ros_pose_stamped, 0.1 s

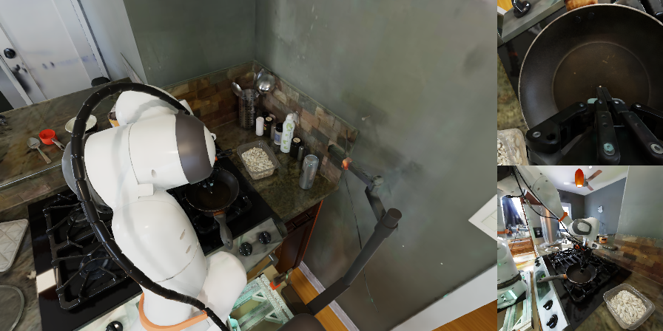R 401 -226 91, -36 -8 -93, 43 87 -24, 3. Camera -203 0 886, 57 -38 -73, -55 -84 0
pose: {position: {x: 0.4010, y: -0.2260, z: 0.0912}, orientation: {x: -0.241, y: -0.953, z: 0.084, w: 0.165}}
gripper: {position: 0.0026}

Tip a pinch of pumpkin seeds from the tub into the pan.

pose: {position: {x: 0.4018, y: -0.2261, z: 0.0891}, orientation: {x: -0.240, y: -0.953, z: 0.079, w: 0.164}}
gripper: {position: 0.0022}
